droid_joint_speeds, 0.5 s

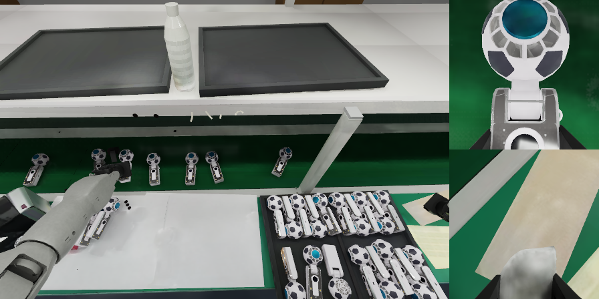R joints -8 -71 41 69 -110 -7 -29, 489 -769 102, 43 -47 -77, -74 -68 0, 34. L joints 23 44 -36 -57 63 22 -11, 692 538 63, 67 15 -73, 22 -98 0, 43. Torso joints -170. Base. Camera 160 59 862, 63 0 -78, 0 -100 0

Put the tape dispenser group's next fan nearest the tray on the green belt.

[-0.22, 0.32, 0.06, -0.53, 0.21, -0.08, 0.22, 0.65, 0.06, -0.10, -0.06, 0.24, -0.07, -0.11, 0.10, 0.56, 0.000, 0.000, 0.000, 0.000]
